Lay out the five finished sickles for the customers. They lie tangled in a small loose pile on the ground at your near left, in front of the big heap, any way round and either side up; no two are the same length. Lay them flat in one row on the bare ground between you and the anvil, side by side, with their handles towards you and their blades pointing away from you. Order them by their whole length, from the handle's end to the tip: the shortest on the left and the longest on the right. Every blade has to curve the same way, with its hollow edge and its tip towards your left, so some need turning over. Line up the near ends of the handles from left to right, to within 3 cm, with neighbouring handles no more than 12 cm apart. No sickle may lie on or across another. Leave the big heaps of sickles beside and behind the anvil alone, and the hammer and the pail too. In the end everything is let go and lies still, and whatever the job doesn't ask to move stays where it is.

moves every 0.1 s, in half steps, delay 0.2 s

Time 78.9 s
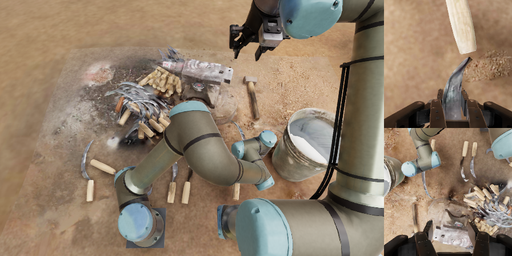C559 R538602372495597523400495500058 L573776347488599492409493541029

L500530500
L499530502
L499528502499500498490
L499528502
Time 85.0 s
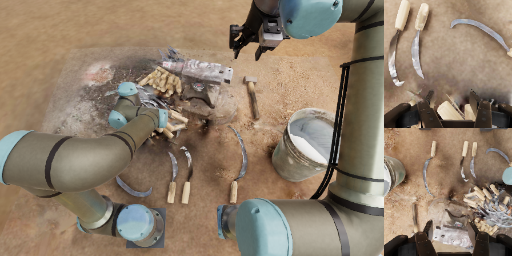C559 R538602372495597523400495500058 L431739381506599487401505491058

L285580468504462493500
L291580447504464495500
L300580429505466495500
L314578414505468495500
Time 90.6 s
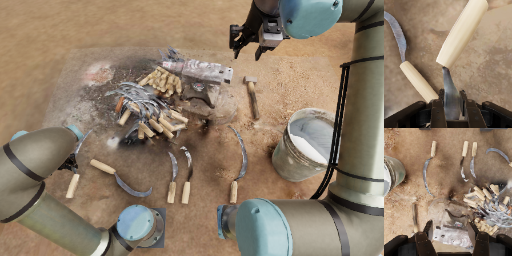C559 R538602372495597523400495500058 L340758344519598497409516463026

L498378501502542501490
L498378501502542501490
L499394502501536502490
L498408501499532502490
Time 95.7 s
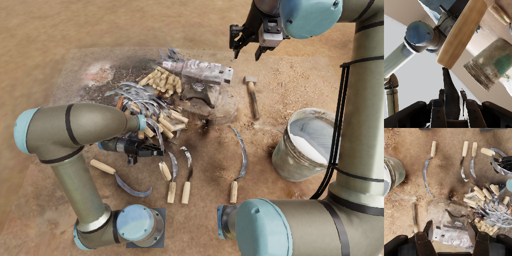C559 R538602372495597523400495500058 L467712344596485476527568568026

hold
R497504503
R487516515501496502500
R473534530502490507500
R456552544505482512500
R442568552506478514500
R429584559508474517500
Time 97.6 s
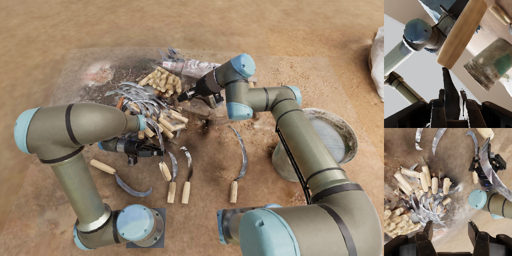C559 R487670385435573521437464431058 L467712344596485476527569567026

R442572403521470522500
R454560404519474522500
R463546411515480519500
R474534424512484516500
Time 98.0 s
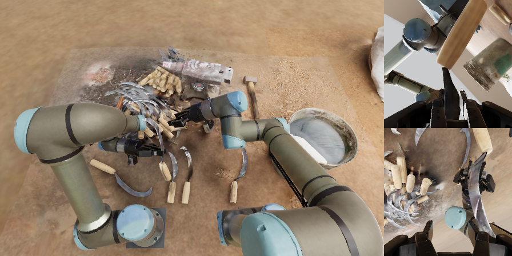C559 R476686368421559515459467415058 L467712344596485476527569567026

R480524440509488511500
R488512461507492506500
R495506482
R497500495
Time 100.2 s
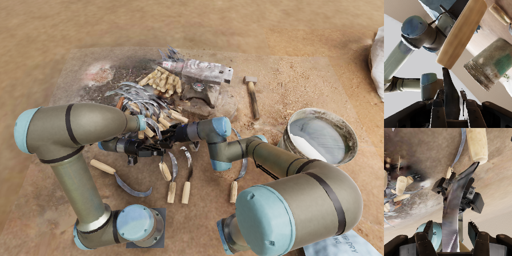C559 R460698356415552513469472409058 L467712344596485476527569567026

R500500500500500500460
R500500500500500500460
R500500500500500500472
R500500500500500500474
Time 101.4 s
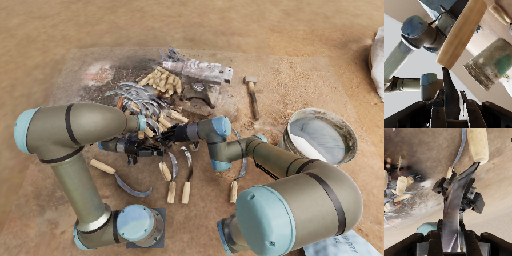C559 R460698356416552513469472409026 L467712344596485476527569567026

L500500500500500500533
L500500500500500500523
L500500500500500500510
hold
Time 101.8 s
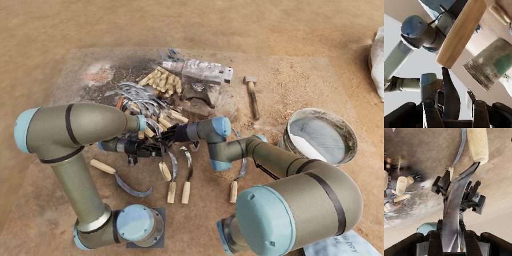C559 R460698356416552513469472409026 L467712344596485477527569567053

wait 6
R507482498 L477482508
R514464496 L453466514
R523444494 L425444522
R524438494 L416436524
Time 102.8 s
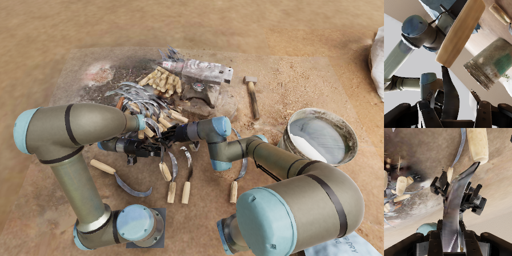C559 R461696355416552513469472409026 L465710345596485477527569567058

R526432495 L409430528
R526430495 L409430528
R518456497 L443456517
R507482498 L476482506
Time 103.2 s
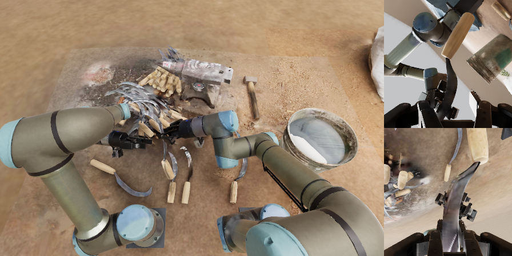C559 R465685354416552513469472409026 L450699350596485477527569567058

hold
hold
hold
hold
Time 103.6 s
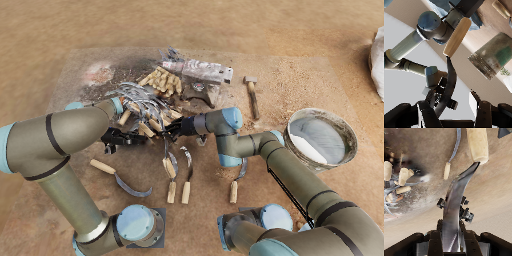C559 R467681353416552513469472409026 L445695351596485477527569567058

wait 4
L499506496504502501500
L499514489508504502500
L497524482512504503500
L496532476515504504500
L496540472520506504500
L495546467524508505500
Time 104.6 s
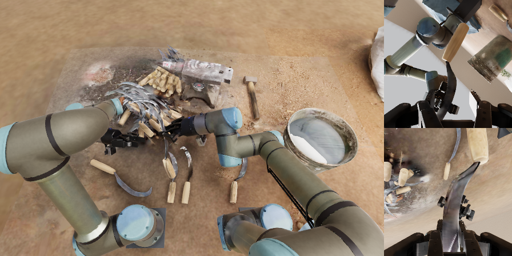C559 R467681353416552513469472409026 L444698349596488474528565570058

L491554464527510506500
L491562460531510509500
L489568459533510509500
L487574457534510512500
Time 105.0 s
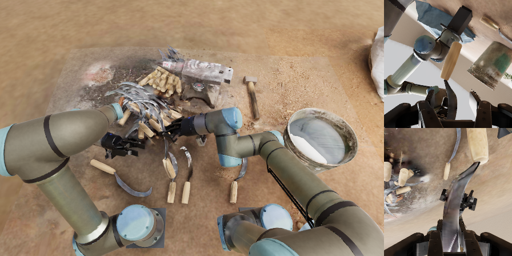C559 R467681353416552513469472409026 L443707343595496468529555578058

L485580458536512512500
L480584459537514515500
L477588462539514515500
L475592464541514518500
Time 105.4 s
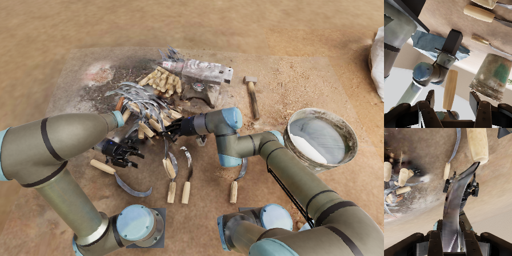C559 R467681353416552513469472409026 L440721335592511462532538587058

L472594467542516520500
L469594470542516522500
L465590476542516522500
L462588481541514524500
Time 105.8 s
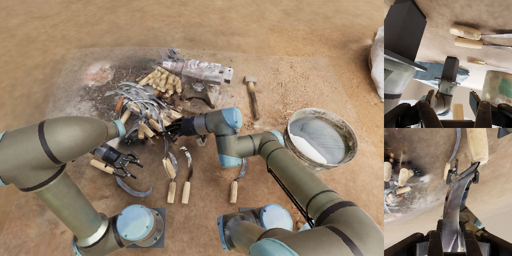C559 R467681353416552513469472409026 L436738328585532459537519591058

L458584486542514527500
L455580491542514528500
L451574497540514528500
L450568500539514530500
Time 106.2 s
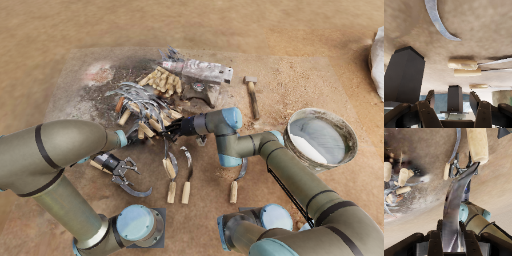C559 R467681353416552513469472409026 L428755325574556463544501590058

L447558504537512529500
L446548506537510531500
L445540509535510531500
L445532511534508533500
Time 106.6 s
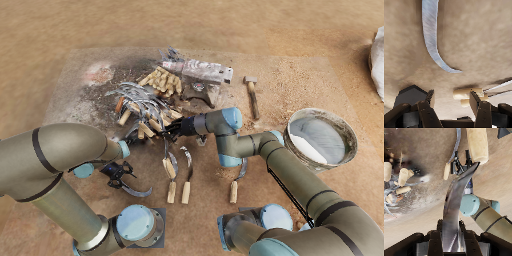C559 R467681353416552513469472409026 L419767325558577474552488584058

L445522511533508530500
L447514512531506530500
L449506511529506529500
L451500511527504529500
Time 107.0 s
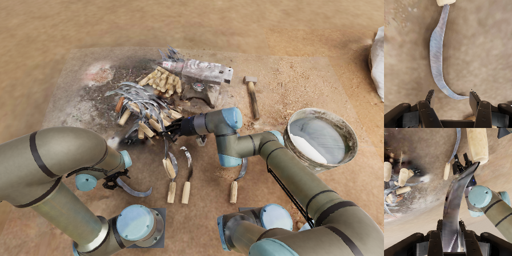C559 R467681353416552513469472409026 L409772327540591491560482578058

L454492510523502527500
L458488509522502525500
L460486508521502522500
L465486505519502520500
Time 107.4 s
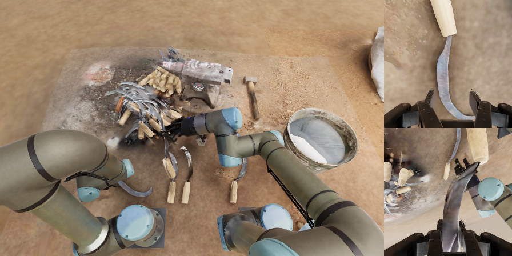C559 R467681353416552513469472409026 L400772329523597506565480573058

L470484504516500517500
L476484504512500516500
L481486503509500513500
L487490501506500508500
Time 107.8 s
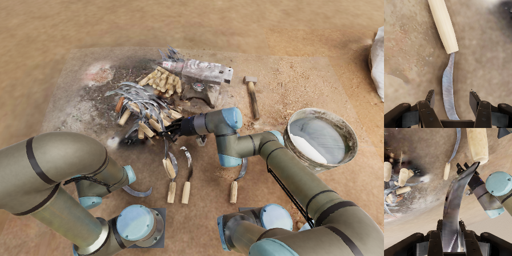C559 R467681353416552513469472409026 L393769330511598517568480571058

L494494500
L496498501
hold
hold
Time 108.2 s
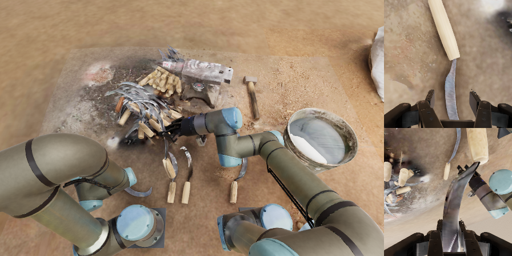C559 R467681353416552513469472409026 L391767330506598521569481570058

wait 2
R506514510495504496490
R518554530482514489490
R541610555463528477490
R567666571447540466490
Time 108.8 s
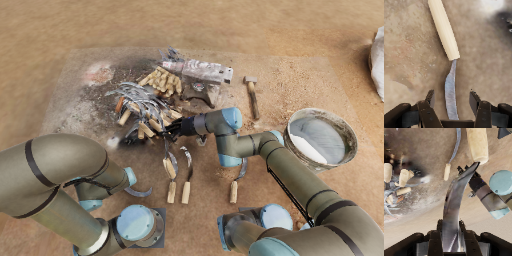C559 R467683354417554513467471410026 L391767330506598521569481570058

R594706572436550455490
R619734559430558447490
R640744535428562440490
R652738506430562439490
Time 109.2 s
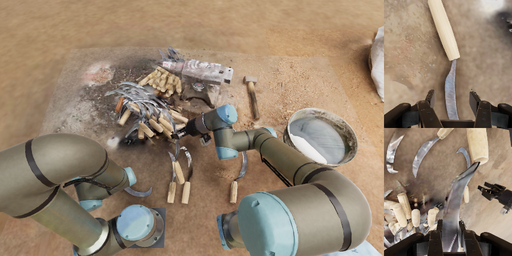C559 R480714366435575511437455436026 L391767330506598521569481570058

R655716482435558436490
R649686465445550439490
R630648458455540446490
R603606459468530458490
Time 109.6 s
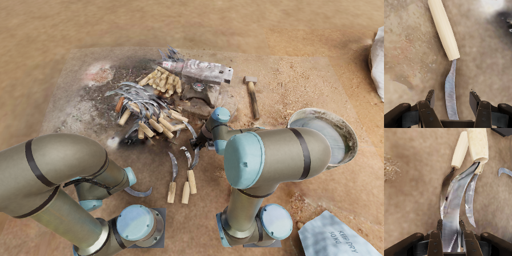C559 R508756366471595491406470484026 L391767330506598521569481570058

R564562472480518474490
R530526488491508489490
R509506498
hold
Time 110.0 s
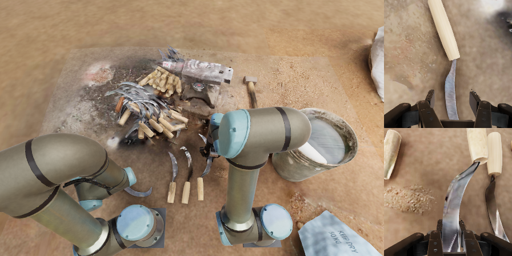C559 R525775360493597475400494505026 L391767330506598521569481570058

hold
hold
R499506502 L501512502501500502500
R499512502 L503524505
R499516502501500502490 L503532503
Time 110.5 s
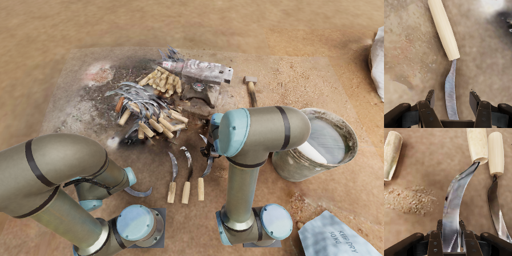C559 R525775360492596475400494506026 L391768331506598521569481570058

R500512500 L502522501
R500512500 L501522502
R500514500 L503524505
R500516500499498502490 L503532505
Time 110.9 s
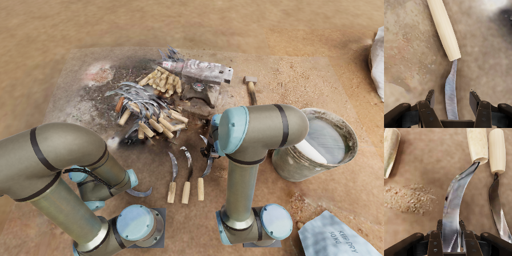C559 R525777360491597476400493506026 L391772331505598521569481570058

R500512500 L501522504
R500512500501500502490 L501522504502502501500
R500514500 L503524505
R501516498501500504490 L503532505
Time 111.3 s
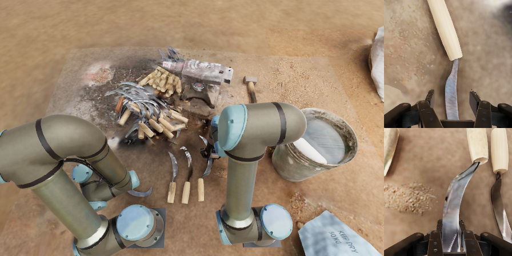C559 R525780360491596475400492505026 L392777332505598521569481570058

R501512498 L503522505
R500512500 L501520504
R500514500 L503524505
R500518500499500502490 L503530505
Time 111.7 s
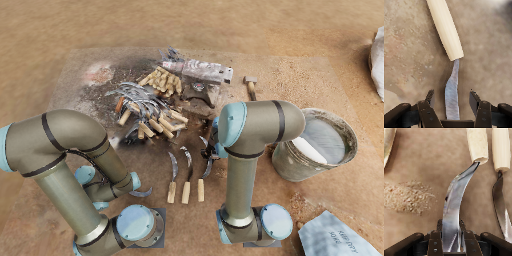C559 R525782360489596476401490505026 L392782333505597522570481569058

R500512500 L502530507
R500506500 L502528507
L502528507
L502528507
